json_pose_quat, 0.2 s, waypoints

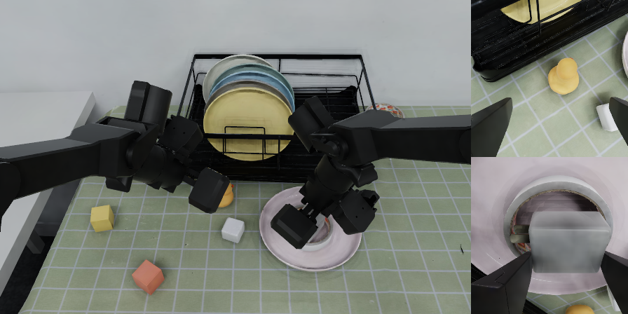R 416 -81 49, 19 19 -96, -74 68 -1, 49. L 466 112 107, 47 -35 -81, -60 -80 0, 77. Camera 1 33 630, 70 1 -71, -4 -100 -4
{"right": {"position": [0.416, -0.081, 0.049], "rotation": [0.128, -0.399, 0.907, 0.050], "gripper": 0.049}, "left": {"position": [0.466, 0.112, 0.107], "rotation": [0.098, 0.902, -0.300, 0.295], "gripper": 0.077}}

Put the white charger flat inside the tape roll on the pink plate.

{"right": {"position": [0.416, -0.081, 0.043], "rotation": [0.129, -0.397, 0.907, 0.051], "gripper": 0.038}, "left": {"rotation": [0.098, 0.902, -0.300, 0.294]}}
